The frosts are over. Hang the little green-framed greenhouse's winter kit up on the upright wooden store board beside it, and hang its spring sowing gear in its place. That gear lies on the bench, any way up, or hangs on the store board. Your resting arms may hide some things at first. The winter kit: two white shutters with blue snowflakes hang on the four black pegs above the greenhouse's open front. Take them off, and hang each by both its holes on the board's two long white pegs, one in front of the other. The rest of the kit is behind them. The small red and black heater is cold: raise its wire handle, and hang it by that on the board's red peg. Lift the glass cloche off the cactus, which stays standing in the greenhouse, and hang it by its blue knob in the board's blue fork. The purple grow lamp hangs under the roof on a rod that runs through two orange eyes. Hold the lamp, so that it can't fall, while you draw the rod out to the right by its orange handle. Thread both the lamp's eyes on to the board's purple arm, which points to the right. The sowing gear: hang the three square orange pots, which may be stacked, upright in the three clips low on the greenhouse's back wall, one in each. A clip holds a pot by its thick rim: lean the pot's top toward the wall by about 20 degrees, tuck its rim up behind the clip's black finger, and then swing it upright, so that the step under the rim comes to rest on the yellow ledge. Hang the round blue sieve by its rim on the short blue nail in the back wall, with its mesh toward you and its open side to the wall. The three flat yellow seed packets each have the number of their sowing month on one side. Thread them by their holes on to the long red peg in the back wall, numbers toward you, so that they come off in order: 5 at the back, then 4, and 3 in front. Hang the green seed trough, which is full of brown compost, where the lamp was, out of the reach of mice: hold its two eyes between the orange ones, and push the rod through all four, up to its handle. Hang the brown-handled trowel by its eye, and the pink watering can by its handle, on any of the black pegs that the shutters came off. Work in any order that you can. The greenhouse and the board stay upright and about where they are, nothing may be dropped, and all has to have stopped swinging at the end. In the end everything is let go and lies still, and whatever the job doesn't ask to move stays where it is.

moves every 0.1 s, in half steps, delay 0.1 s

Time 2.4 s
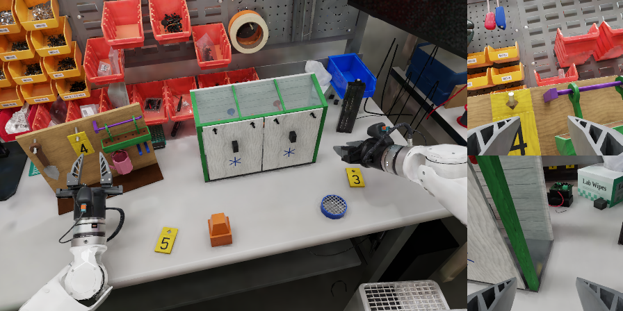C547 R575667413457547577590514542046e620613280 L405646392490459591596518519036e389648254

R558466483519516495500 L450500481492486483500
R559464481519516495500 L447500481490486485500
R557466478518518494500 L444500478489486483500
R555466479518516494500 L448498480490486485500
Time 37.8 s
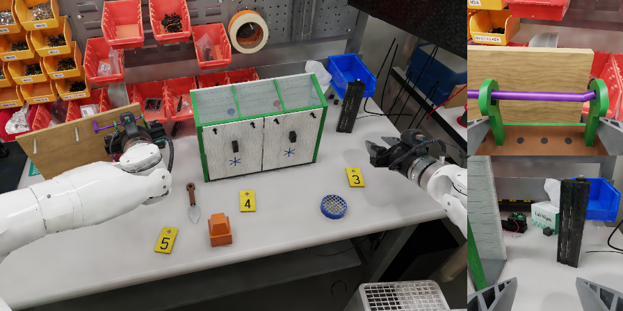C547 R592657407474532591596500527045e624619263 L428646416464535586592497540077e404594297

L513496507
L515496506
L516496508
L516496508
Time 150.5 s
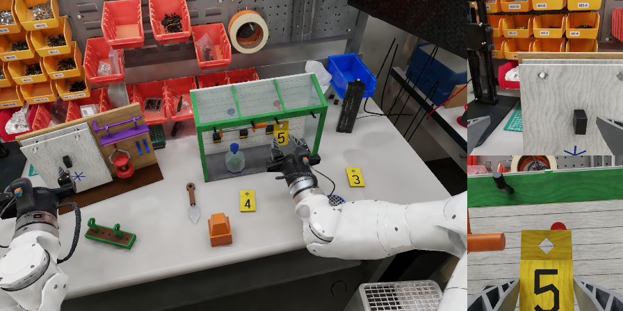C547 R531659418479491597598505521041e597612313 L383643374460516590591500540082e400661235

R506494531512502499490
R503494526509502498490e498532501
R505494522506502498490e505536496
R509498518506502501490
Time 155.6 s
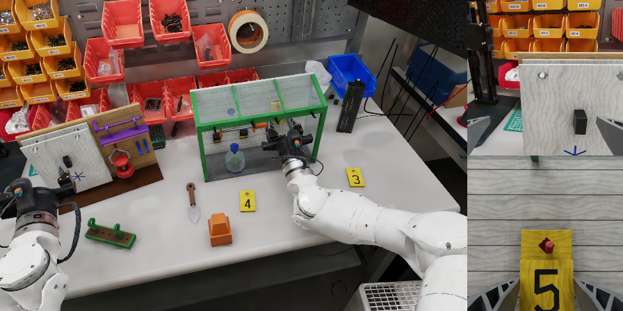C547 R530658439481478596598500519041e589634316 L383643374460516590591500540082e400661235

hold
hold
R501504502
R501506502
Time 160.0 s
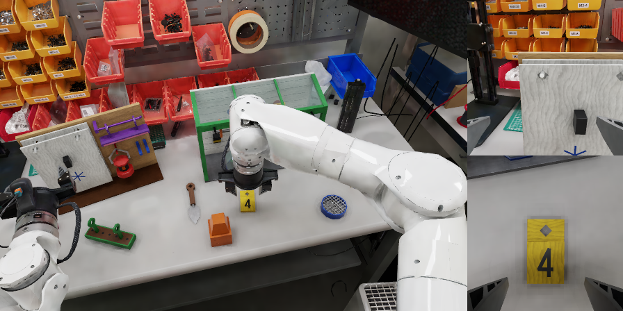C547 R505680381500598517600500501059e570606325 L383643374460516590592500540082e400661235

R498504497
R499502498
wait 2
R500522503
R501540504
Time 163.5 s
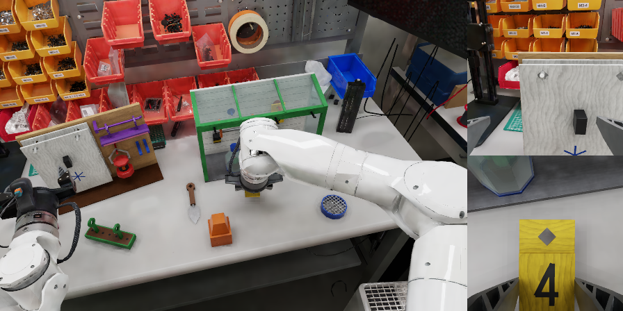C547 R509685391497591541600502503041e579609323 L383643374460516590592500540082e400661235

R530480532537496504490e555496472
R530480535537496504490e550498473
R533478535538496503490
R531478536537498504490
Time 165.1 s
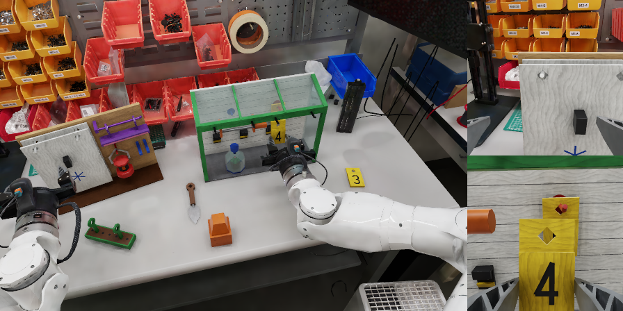C547 R529663422483510598599502517041e601620309 L383643374460516590591500540082e400661235

R512496521521498501490
R507504512511500501490
R505506509508498501490
R503498510511498501490
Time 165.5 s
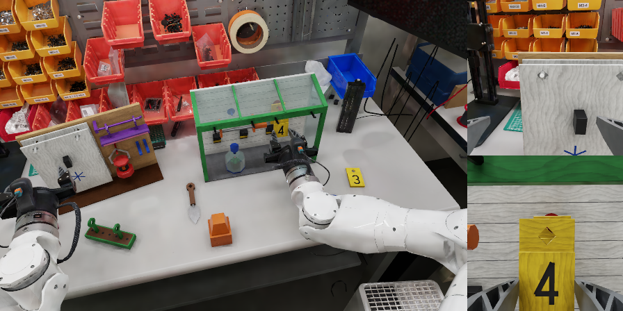C547 R531661426482497598598501518041e599623310 L383643374460516590591500540082e400661235

R509500511510500500490
R505500509510500500490
R505498509513498500490
R503500510511498501490
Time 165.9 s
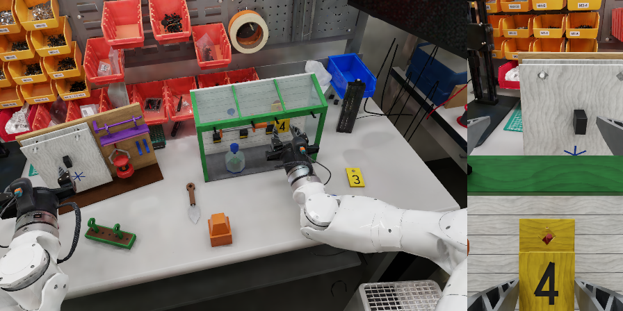C547 R532659428481488598598500519041e598625311 L383643374460516590591500540082e400661235

R502506506
R498506501
R498504497
R499502498
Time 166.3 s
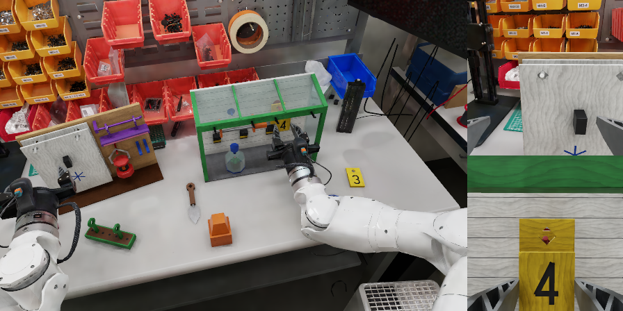C547 R533659429481485597598500519041e597627312 L383643374460516590591500540082e400661235

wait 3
R497502502503498500490
R495504507506496501490
R497506512
R498506514
R497500512
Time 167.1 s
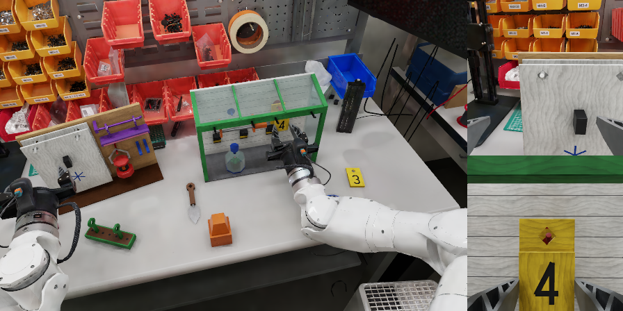C547 R532660431479482596598500521041e596628313 L383643374460516590591500540082e400661235

R497500510
R499500508
R501502507e500514497
R499502506e500516497
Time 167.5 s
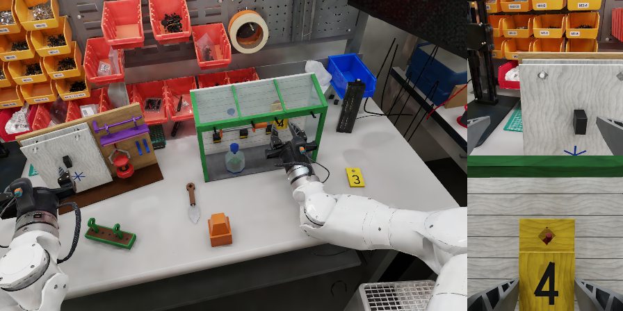C547 R531660432479482596598500521041e594629313 L383643374460516590591500540082e400661235

R504506505
R504508505
R501504507
R498502507
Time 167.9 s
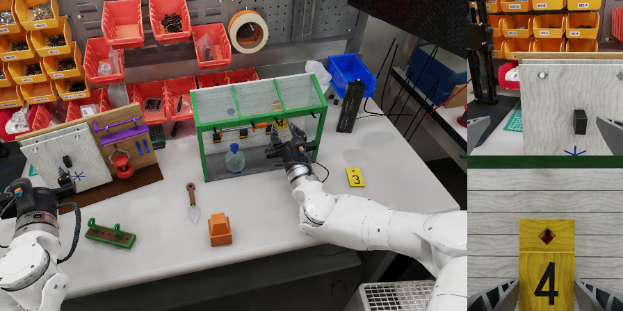C547 R532661433479482596598500521041e594631313 L383643374460516590591500540082e400661235

R496502511
R497502515
R497502515
R497502515
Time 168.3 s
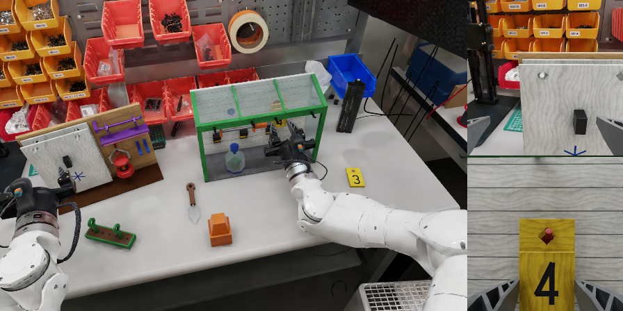C547 R531661436479482596598500521041e593631314 L383643374460516590591500540082e400661235

R497502515
R497500515
R497500512
R498500507e499512498
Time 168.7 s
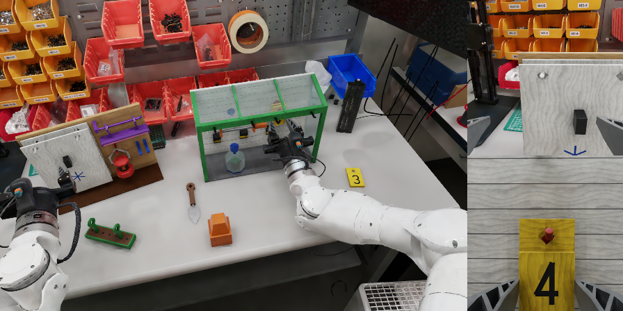C547 R530661438479482596598500521041e591632315 L383643374460516590591500540082e400661235

Re500510497
hold
hold
hold
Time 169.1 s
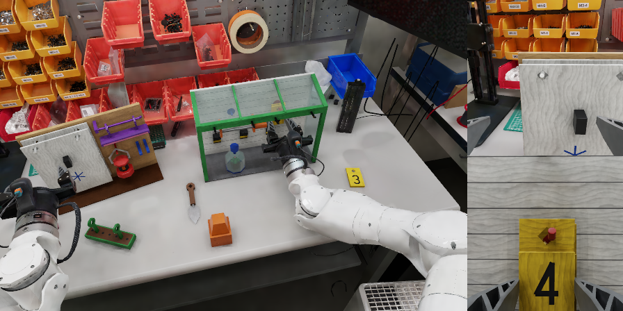C547 R530661439479482596598500521041e591633315 L383643374460516590592500540082e400661236

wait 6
R503502500 L531502504497504500500
L560504509493506498500
R503504500501500502490 L581500512492510496500
L553496509496508498500
R498504501500500500514 L551500510496506498490
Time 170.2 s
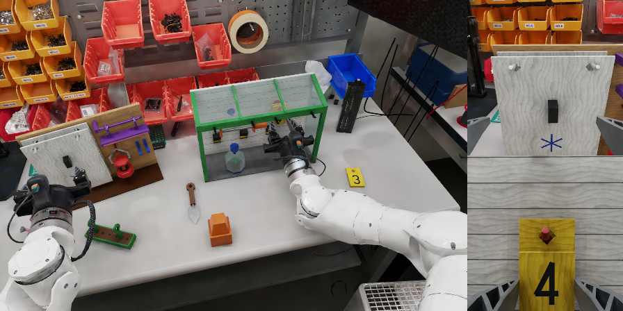C547 R531661439479481596598500521041e591633315 L393643375464520591593500537082e399662240

R497502500500500500512 L563508512493506498490
R497500500500500500511 L581506515493510498494
L551504510496506498500
R502504483 L553506512496504498500e495494532
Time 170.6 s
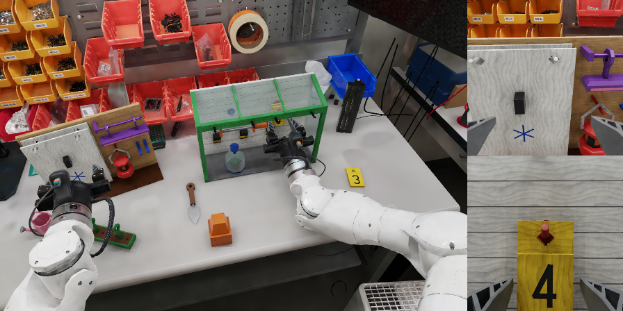C547 R531661439479481596598500521052e591633315 L404644377467525591594500534073e399663247

R506506465 L562510514496504498500e496496544
R512510457 L578512518494508499500
R510508474 L551508510496506498500
R516512469493500498500e531502475 L551510513
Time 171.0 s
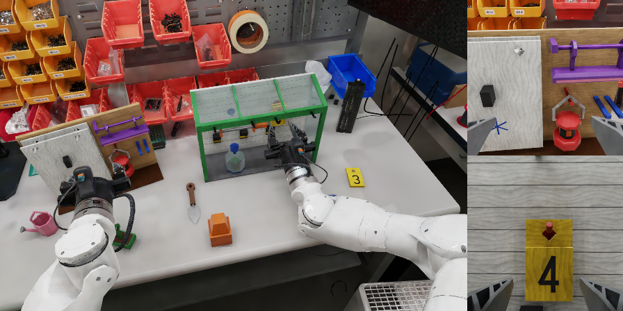C547 R531662433479481596598500521052e594633312 L415646379470528591595500531073e400664255

R523518454488498497500e546494464 L560512519497502500500
R533522446486500498500 L577520523493504498500e525512561
R524514466492500499500 L550512514e513502539
R524504476486500498500 L550514514497504500483
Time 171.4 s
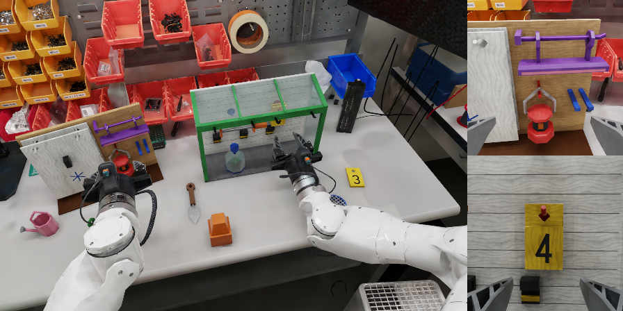C547 R535666425478489597598500522052e602631307 L426648383472530591595500530073e405666265

R529506475479498496500 L558516518499502498483
R539500472476498496500 L571520523497502500489
R529496482486500498500 L545514515
R529488488488502497500 L548514516
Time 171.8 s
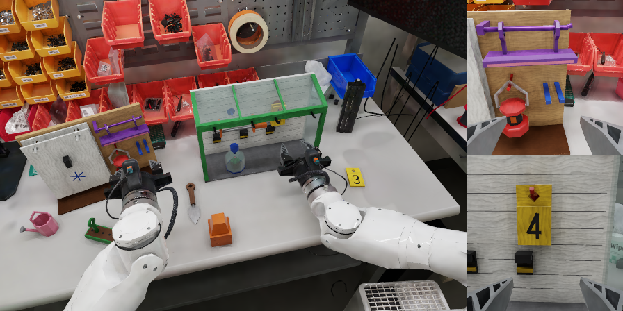C547 R540669420477504597597500523052e609627300 L437651386473532591596500529056e411669272

R529496485479500496500 L555516521
R536486484478500497500 L574522526499500498500
R527484492488502497500 L545516515
R525482493488502497500 L546514517
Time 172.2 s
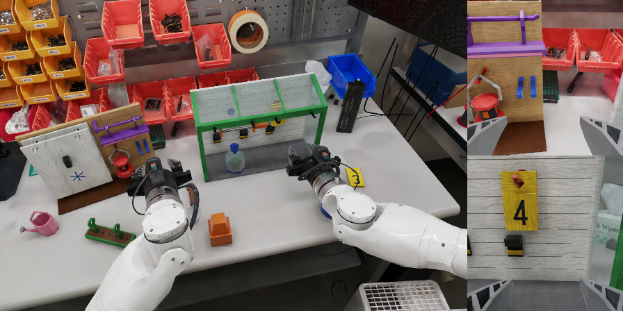C547 R545669417477518596597501523052e613622294 L448654390472532591596500529056e420672279

R528488491479502496500 L555516521e564520523
R537476492479502496500 L573522524497498500500e581524525
R523476497489502499500 L547520514
R523480497489504499500 L545516518500498500487
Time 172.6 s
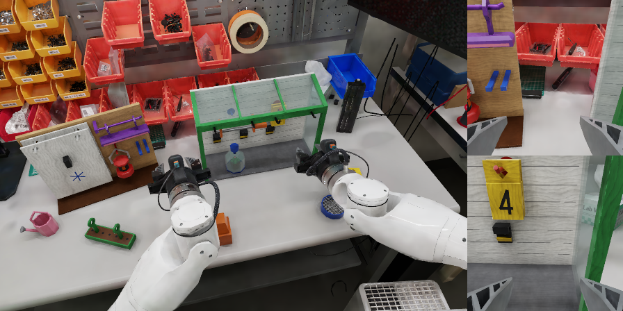C547 R550668415479532592597501522052e616619290 L458658393471533590595500530056e431675283

R528488493479504496500 L553516522503496500487
R536478494478504497500 L573522524501498502492e580514511
R527476502489502499500 L544514517e568518495
R527480502489504499500 L545522515499498498500
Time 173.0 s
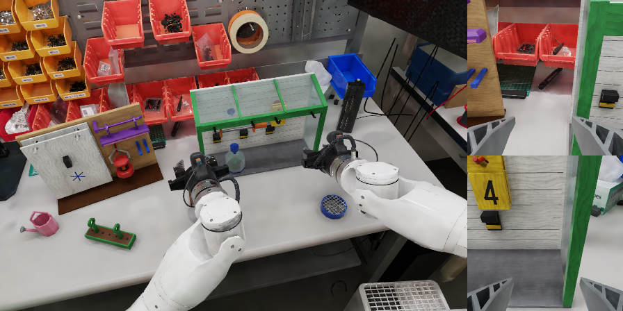C547 R555667413481546587598502520052e617616288 L469660398469531590595500532043e442676287

R530490496479504496500 L549520523501494502500
R537480499479506496500 L571520525502496503500e576498509
R524480504490504497500 L545514515e563506493
R522484503488504497500 L545520515500496500500
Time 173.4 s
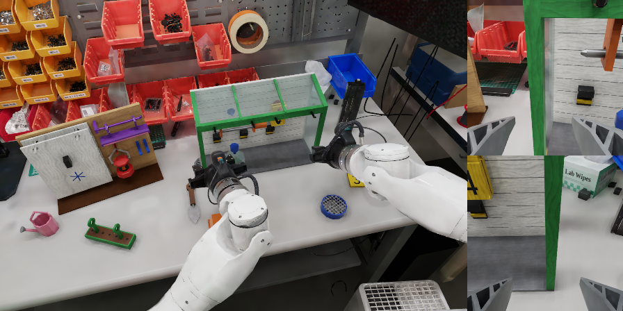C547 R561666412484557580598502518052e617614288 L479663402467529590594501535043e454676288

R529494495479506496500 L549518523503492500500
R534484501479506496500 L571518525504494502500
R520486502489504499500 L545512515e556492497
R522488503489506499508 L545512515502496503500e559488497
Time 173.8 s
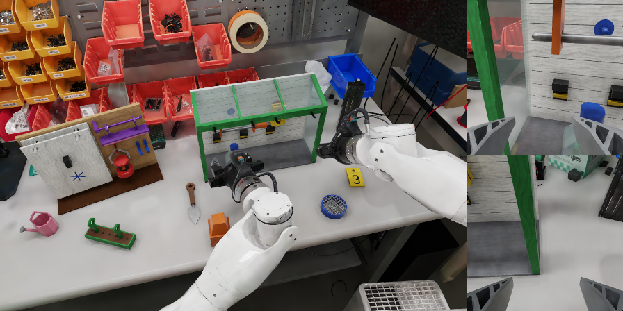C547 R566666410488568572599501515052e615612291 L489666406463527589592500539043e465674290

R528498493479506496508 L552520520503492500500
R534494498476506496505 L568520525502494503500
R520490502487504500500 L545510515
R529500498483508498500 L517504505
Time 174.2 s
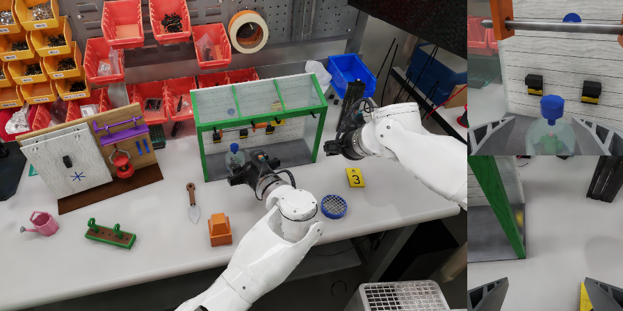C547 R571666409492578562599501511059e613609294 L500669410459525588591499542043e475669292

R542516485469510496500
R550524483466512496500
R545528483469512496500e469464532
R531522488478510497500e475462523
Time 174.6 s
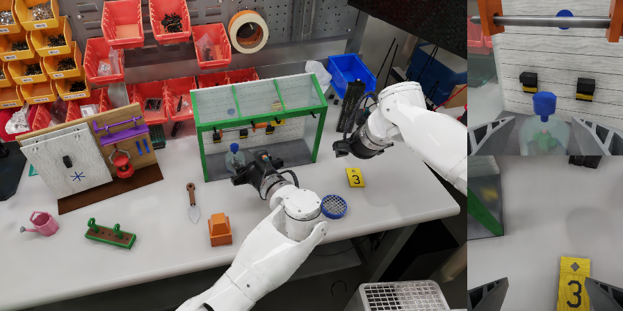C547 R579671405497590544600501504059e609606299 L501669410459525588591500542043e477668292

R523512494488506497500
R517514492489506499500
R519520488489506499500
R515512493492504499500
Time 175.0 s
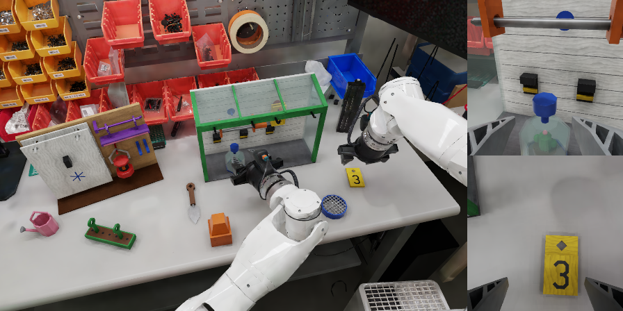C547 R583676402500594534600500499059e605600303 L501669410459524588591500542043e477668292

R512510493494502499500
R512506496496502498500
R509506495494502499500
R509506495494504499500
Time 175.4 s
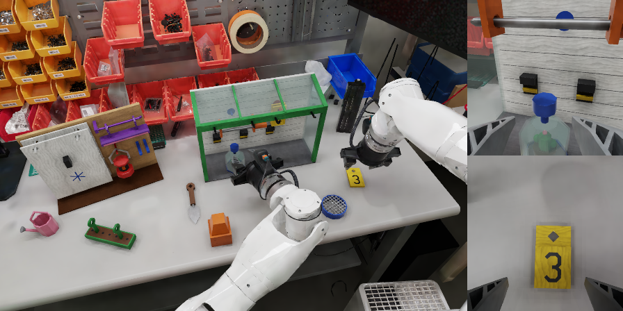C547 R585679400501596529600500498059e602596304 L501669410459524588591500542043e477668292

R510504497
R509504498497502500500
R504502499e488486504
R504496502
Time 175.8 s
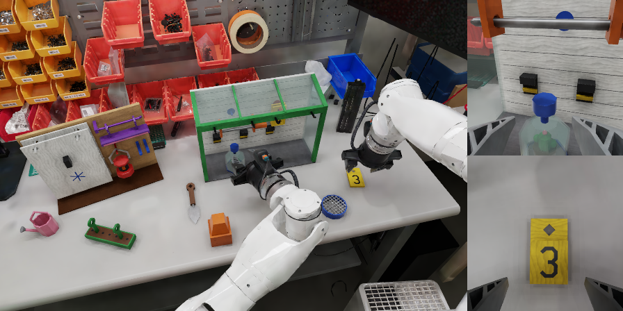C547 R587681399501597526600500496059e600594305 L501669410459524588591500542043e477668292

R500494503
R500496503
hold
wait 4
R501522504 L491506517500504500500
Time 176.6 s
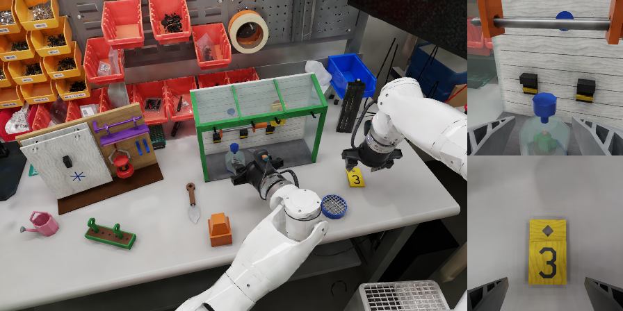C547 R587681399501597526600500496059e599593306 L501669410459524588591500542043e476668292

R502538509 L484510531500508500500
R504546505 L475512533500508500500
R501538504e484502515 L480510526500506500500
R500528503e481494512 L486504518
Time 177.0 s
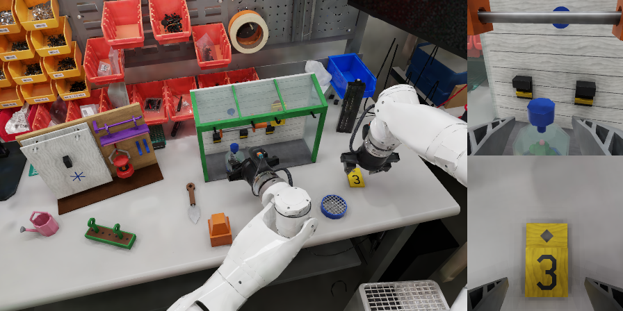C547 R587686401501596527600500496059e598595307 L499670415463524590593500538043e473669294

R504520502 L490506516499502498500
R502514503 L490508516
R501518502 L486508514
R501520502e485496510 L488506514
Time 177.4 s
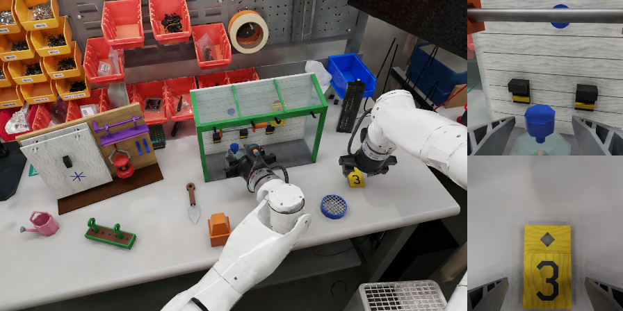C547 R587690402501596527600500496059e596595309 L498671418465524591593500536043e471668295

R501520502e481494512 L488506514
R504516502 L488508514
R501508502 L490506510500502500500e485496510
R500508500 L494506505e485498507
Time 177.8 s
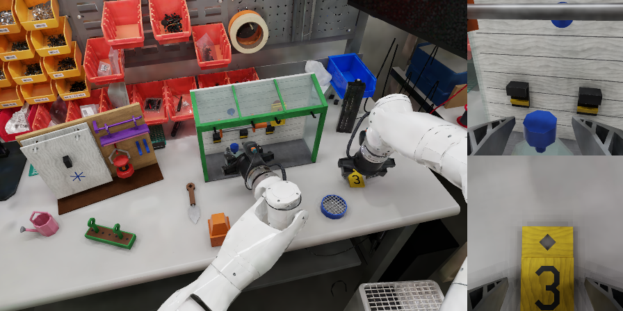C547 R587693403501596526600500496059e594594311 L496672421465524591593500536043e471667296

R500506497
R500504497499502498460 L500500500500500500460
R500504497499502498460 L497500500499500498460
R499504498498500501460 L498500501499500498469
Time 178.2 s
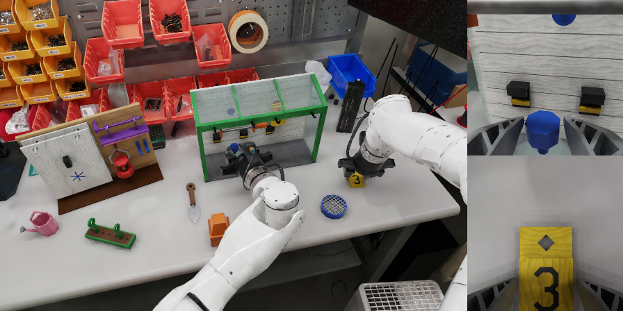C547 R588693403502596526600500495044e593594311 L496672421466524591594500535028e469667297

R499504498498500501460 L498500501500500500474
R500502497500500500460 L497500500500498500474
R500502497500500500460 L497500500500500500474
hold
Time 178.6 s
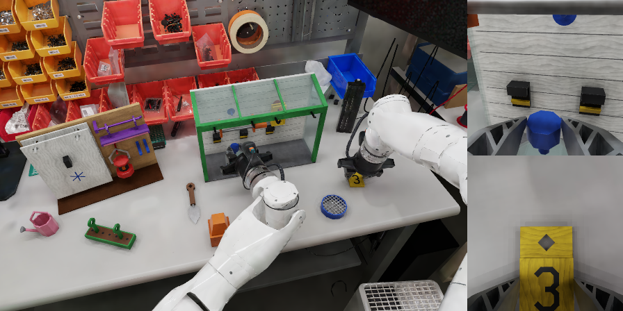C547 R587693403502596526600500495041e593594311 L496672421466524591594500535026e469667297

hold
hold
hold
R497476500503500500490 L499478498
R493452501507498499490 L499454498502498499490
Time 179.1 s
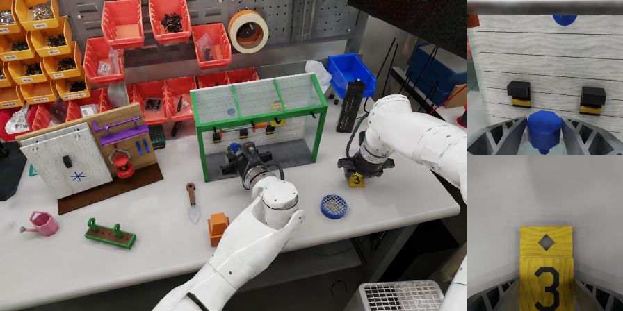C547 R587693402501597526600500495041e594594310 L495672421466524591594500535026e469667297

R480444510523492500490 L499436498
R470452516537490502490 L503434498
R464462506538488503490e552478436 L505448481
R461462503538488503490e547488440 L507464464
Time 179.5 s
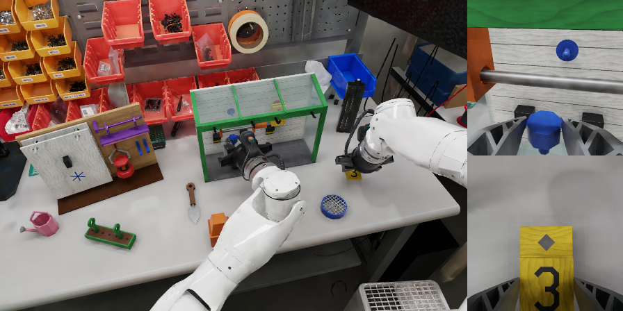C547 R583685404500591542600500500041e601590303 L495661420465524590593500536026e470666298

R457462503538490503490 L508484443
R454464503537490504490 L505494429
R457470501532492505490 L479498438497502500490
R464474500528494503490 L456496451496504498490
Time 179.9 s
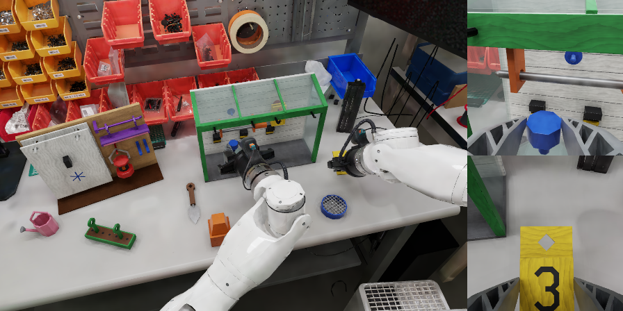C547 R575679405494577564600501508041e609591293 L495658408465525590593500536026e469671292

R468476502525494503490 L443494456496504498490e474538451
R465476504525494503490 L438496460496504498490e479536448
R464476506527494505490 L433496464496502498490
R462478504527494505490 L428494467497502500490
